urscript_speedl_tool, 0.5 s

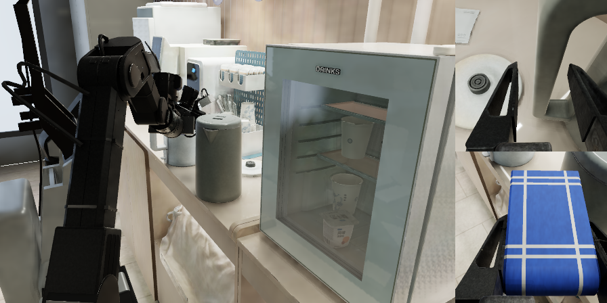R -130 263 918, 7 41 91, 100 0 -8, 52. L -6 333 1134, 91 34 -26, -27 0 -96, 36. Camera 494, 0 33 94, 100 -1 0

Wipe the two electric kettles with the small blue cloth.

speedl(in_tool([0.005, 0.002, 0.007, -0.03, -0.02, 0.01]), a=5) # right
rq_move(225) # right
speedl(in_tool([0.001, 0.001, 0.053, 0.00, 0.00, 0.00]), a=5) # left
rq_move(153) # left
